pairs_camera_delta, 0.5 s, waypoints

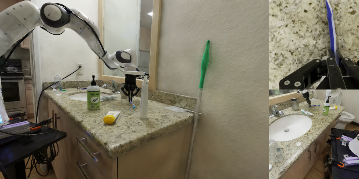R -28 71 870, -1 97 -22, -99 -4 -14, 9. Camera 221, 4 -99 -15

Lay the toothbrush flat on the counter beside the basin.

position x=+6 y=+3 z=+3 rotation rx=-0.8 ry=-0.5 rz=-1.4 grip=+31
